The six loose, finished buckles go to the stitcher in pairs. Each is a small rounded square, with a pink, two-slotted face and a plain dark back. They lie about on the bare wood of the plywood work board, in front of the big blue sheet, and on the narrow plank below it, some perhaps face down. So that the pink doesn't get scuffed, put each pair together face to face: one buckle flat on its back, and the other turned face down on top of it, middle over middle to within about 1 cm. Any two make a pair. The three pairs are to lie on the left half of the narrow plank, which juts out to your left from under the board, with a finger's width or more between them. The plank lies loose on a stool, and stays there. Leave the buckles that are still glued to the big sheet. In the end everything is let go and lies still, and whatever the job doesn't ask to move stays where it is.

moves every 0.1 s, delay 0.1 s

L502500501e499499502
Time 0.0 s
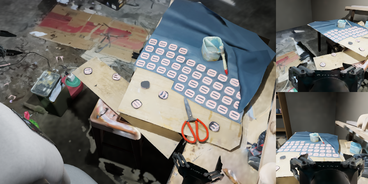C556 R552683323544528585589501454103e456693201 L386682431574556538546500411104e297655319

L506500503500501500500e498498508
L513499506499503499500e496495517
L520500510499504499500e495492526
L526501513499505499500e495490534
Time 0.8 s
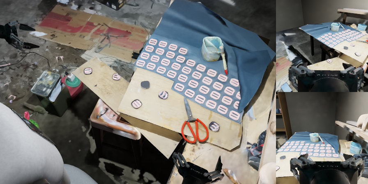C556 R552683323544528585589501454103e456693201 L407681440580554526534496406104e296647346

L553511512495508501500e512479563
L557514510495508502500e518477565
L560519508495507503500e525476566
L562523504495507505500e533476565
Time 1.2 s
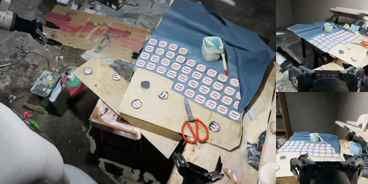C556 R552683323544528585589501454103e456693201 L432685444581557514523490403104e304639372

L562526500495506506500e540476563
L562529498496506506500e547476560
L562533494497506508500e553478556
L559535491497505509500e559478551
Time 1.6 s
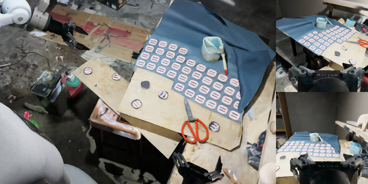C556 R552683323544528585589501454103e456693201 L458696442576565503516486402104e323629396

L557535488498504509500e563478544
L553536487500504510500e566481537
L549537484501504510500e567483530
L545537483502503510500e567486523
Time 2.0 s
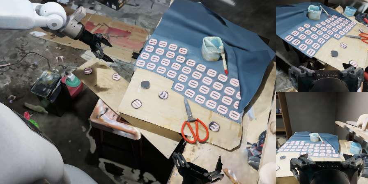C556 R552683323544528585589501454103e456693201 L479708437569573498512486402104e346622411

L539538482502503510500e566488517
L535534482503503509500e563490511
L530531485504502508500e558492506
L527528485504502507500e553494502
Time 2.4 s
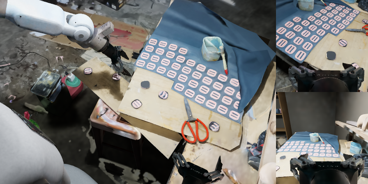C556 R552683323544528585589501454103e456693201 L497723428557582499510492401104e375616417

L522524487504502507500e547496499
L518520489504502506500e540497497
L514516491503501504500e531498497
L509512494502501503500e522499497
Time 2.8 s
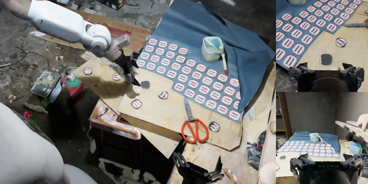C556 R552683323544528585589501454103e456693201 L505730423552586502507497400104e390614417

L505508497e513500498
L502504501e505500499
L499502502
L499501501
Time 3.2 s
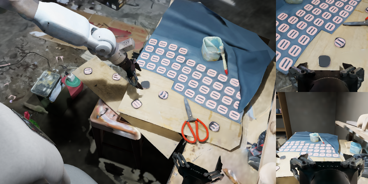C556 R552683323544528585589501454103e456693201 L507732421550587502507499400104e396614416

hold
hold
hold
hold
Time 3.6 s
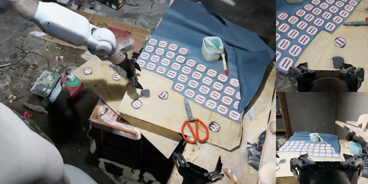C556 R552683323544528585589501454103e456693201 L507732421550587502507499400104e396614416

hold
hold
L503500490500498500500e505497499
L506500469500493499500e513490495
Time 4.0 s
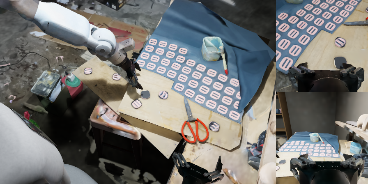C556 R552683323544528585589501454103e456693201 L507733421550587503508499400104e397614416

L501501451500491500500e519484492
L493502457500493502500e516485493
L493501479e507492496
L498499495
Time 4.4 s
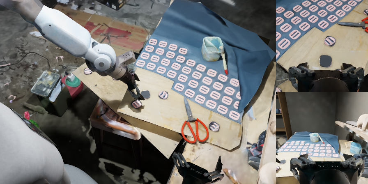C556 R552683323544528585589501454103e456693201 L506734407548587509520499402104e402610414

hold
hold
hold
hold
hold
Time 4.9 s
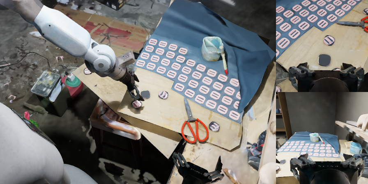C556 R552683323544528585589501454103e456693201 L506733407548587509520499402104e403609414

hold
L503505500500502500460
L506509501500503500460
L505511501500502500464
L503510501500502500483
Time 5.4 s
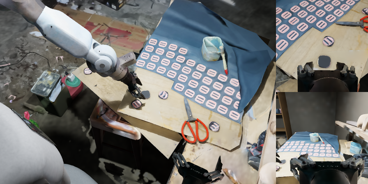C556 R552683323544528585589501454103e456693201 L508735407549587508517500401064e404610413

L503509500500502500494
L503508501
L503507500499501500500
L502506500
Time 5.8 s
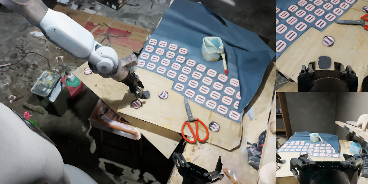C556 R552683323544528585589501454103e456693201 L510738407549587507515500401058e406612413

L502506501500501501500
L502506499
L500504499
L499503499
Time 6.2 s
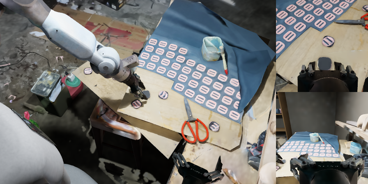C556 R552683323544528585589501454103e456693201 L511739408549587507514500401058e407613413

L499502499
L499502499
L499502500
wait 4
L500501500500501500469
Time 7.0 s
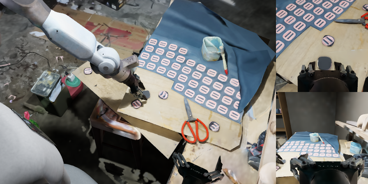C556 R552683323544528585589501454103e456693201 L510740408549587506514500401058e407613413

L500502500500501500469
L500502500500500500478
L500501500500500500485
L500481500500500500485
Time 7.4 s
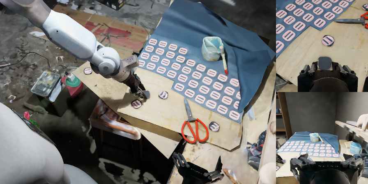C556 R552683323544528585589501454103e456693201 L510740408549587506513500401043e406612413

L500461500500500500485
L503447501
L505445500
L503466499
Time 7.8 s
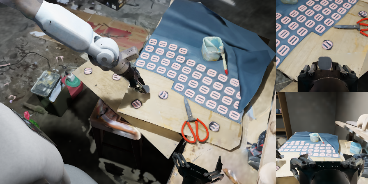C556 R552683323544528585589501454103e456693201 L509726408548588506513499401043e403606412

L503486500
hold
hold
hold
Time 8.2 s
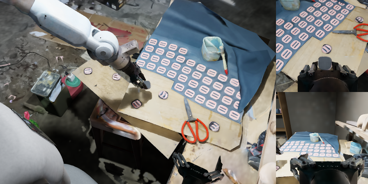C556 R552683323544528585589501454103e458693201 L510720407549587506513500401043e399602412

R496506512497499501460 L488500508
R493513525494498502460 L476501517
R491509526495497501465e534491494 L475502517
R491509526495497501484e539486492 L476504515
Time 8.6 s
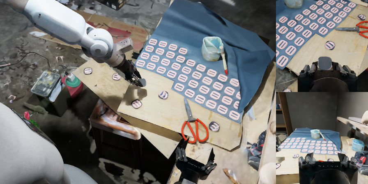C556 R551687330542534584589500455064e466692201 L503721413549587506514500401043e393602413

R489516528493497502494 L474506516500501499490
R489515530493497503500 L472508519
R490514530493497502500e563469497 L472509519e482497500
R491516530492497502500 L473508519e482497499
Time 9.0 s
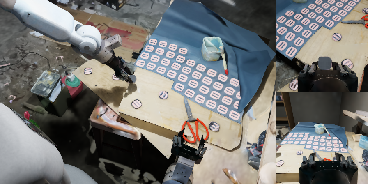C556 R548692340539542582590499457059e483686199 L494724419549587506512500401043e385602414

R490517531492497502500 L471508521500501500490
R495510520496498501500e540478510 L482505512
R494510519496498501500e536483514 L482506514
R494516525493498502500 L478507517
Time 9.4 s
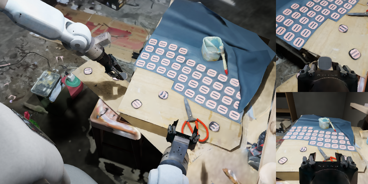C556 R544697350535550579592498460058e504676203 L484727425549587505511499401043e378602414

R491516531492497502500 L470510522
R496509522495498501500e535484525 L480506515
R496509522495498501500e532484526 L481506516
R495514527493498502500 L477508518500501500490
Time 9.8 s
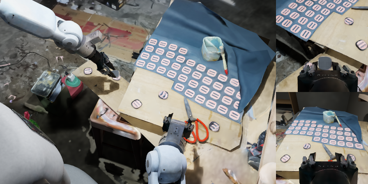C556 R541704362530559574593498464058e521671216 L474731431550587504510499401043e371604414

R493515531493497501500 L471511523
R497510523495498500500 L480506517
R496511522495498501500e522486532 L480507516
R495514527493498502500 L477509518
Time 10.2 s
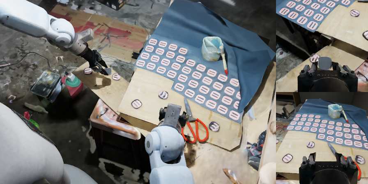C556 R538710372526567570594498467058e531667230 L464734438549587504510499400043e365606414

R495516531493498502500 L471512522501500500490
R498510522495499500500 L480509515
R499512520495499501500e513485532 L480510514
R495515526493498502500e514481540 L476512516
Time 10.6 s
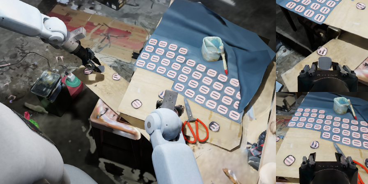C556 R535716382522573564595498470058e538663245 L456738445550587504509500400043e361608414

R496517530492498501500 L469516521500500500490
R500510518496499500500 L480511513
R501511517496499501500e505486527 L481512514
R497516521494498502500e506481536 L480513514
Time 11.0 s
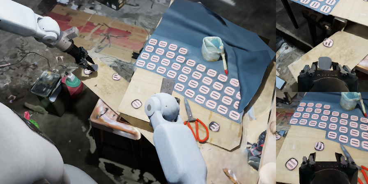C556 R532722391518579558596498473058e542658260 L447743451550586504508500400043e358611414

R498514524494498501500 L476516516
R501510516496500500500 L483512512
R501510512496500501500 L489512508
R500511510496499501500e502482520 L492513505500501500490
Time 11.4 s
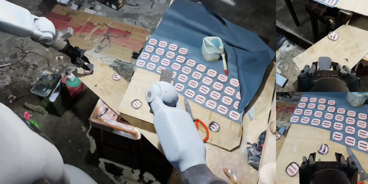C556 R531726399515583554597498475058e543654270 L440747456550587504509500400043e357613414

R502508509e502482518 L494513503
R502506507498500500500 L496510504
R500506506 L498507503
R500504505498499500500e501485512 L499506502
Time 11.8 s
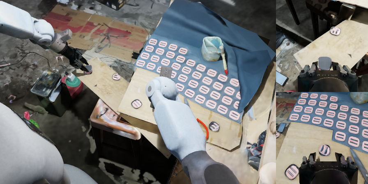C556 R530730402514585551597498476058e543648277 L437752457549587504509500400043e358616415

R501505504e501479512 L499505501
R503502505 L499505501
R502503503499500500500 L499504502
R500504503e499484511 L500504502
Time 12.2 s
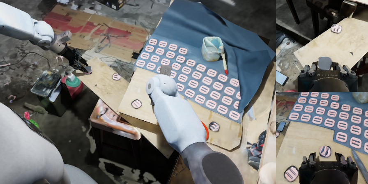C556 R530732404514586550597498477058e543643281 L436755458549587504509500400043e359617415

R500502503499500501500e500479512 L501503501
R503500501
R503499501
L502499501
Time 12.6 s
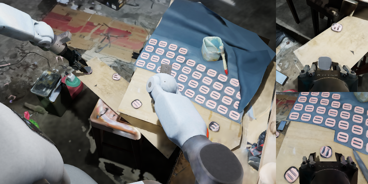C556 R530733404513586549597499477058e543639284 L436755458549587504508500400043e359618416

L502499501
hold
hold
hold
L500500500500500500516
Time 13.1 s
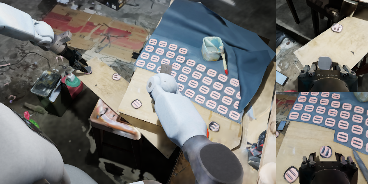C556 R530733404513586549597499477058e543639284 L436755458550587504508500400043e360618416

L500500500500500500516
L500500500500500500513
hold
hold
